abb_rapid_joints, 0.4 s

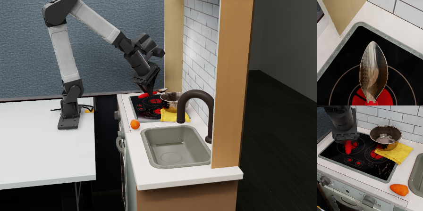R joints 15 81 41 -13 -13 -15, 298 108 41, 51 37 -78, 57 -82 -2, 18. Camera 162 -1214 496, 12 93 -36, 99 -13 0
MoveAbsJ [15.0,80.7,41.0,-13.4,-12.9,-15.1], vmax, fine, tool0;
g_MoveTo 17.7;

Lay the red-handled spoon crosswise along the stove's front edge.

MoveAbsJ [4.4,81.6,43.1,-27.3,-31.4,-48.1], vmax, fine, tool0;
g_MoveTo 0.0;
